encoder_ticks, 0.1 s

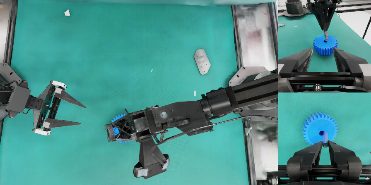R joints 15 17 5 1 50 -90, -127 2 109, -8 30 -95, -24 92 31, 11. L joints -16 1 76 -1 -68 0, -86 143 122, -25 -96 -15, -97 25 0, 44. Camera -127 -8 691, 18 -5 -98, 0 -100 5
2214,2242,2102,2054,2616,1026,11,1871,2058,2912,2042,1270,2051,44

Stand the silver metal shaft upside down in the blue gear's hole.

2212,2243,2111,2054,2616,1019,0,1871,2058,2912,2042,1270,2051,45
